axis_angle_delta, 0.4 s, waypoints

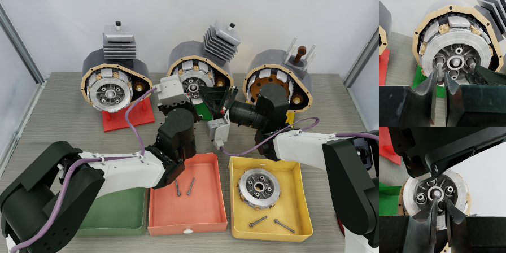R 507 -31 188, 36 93 -3, 12 -1 99, 9. L 504 22 177, 100 7 3, 6 -95 32, 10. Camera 4 0 709, 60 1 -80, 2 -100 0

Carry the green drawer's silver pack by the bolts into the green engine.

right position: 0.2 0.1 -0.3; rotation: -0.25 -0.74 -0.62 0.7; gripper: 3.2
left position: 0.2 -0.1 0.0; rotation: -0.51 0.62 -0.60 0.5; gripper: 0.0
